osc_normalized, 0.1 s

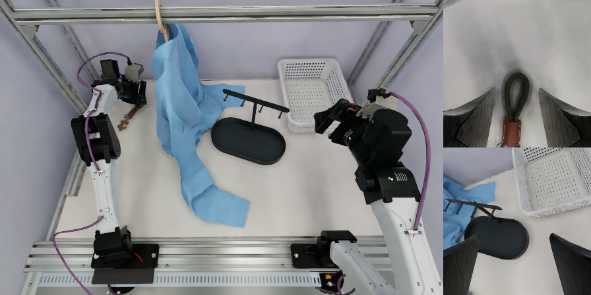R 303 -290 307, 96 3 -28, -7 -93 -35, 84. L 627 365 31, 64 -26 -73, -38 -93 0, 52. Camera -109 -2 855, 51 1 -86, 0 -100 -1

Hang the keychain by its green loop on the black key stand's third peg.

[0.000, 0.000, 0.000, 0.000, 0.000, 0.000, -1.00, 0.001, -0.002, 0.003, 0.000, 0.000, 0.000, -0.07]
